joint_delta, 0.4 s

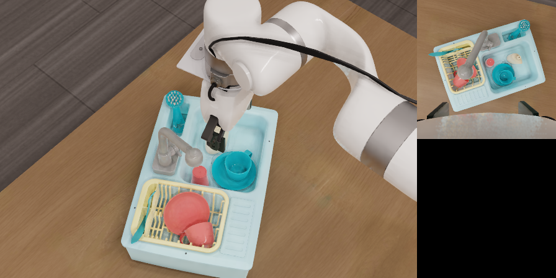R joints -4 7 1 94 -2 88 -17, 506 -39 374, 0 -2 -100, 25 -97 2, 89. Camera 132 411 1243, 37 -39 -84, -73 -68 0

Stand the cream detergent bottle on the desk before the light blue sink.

R426620524538487420270500
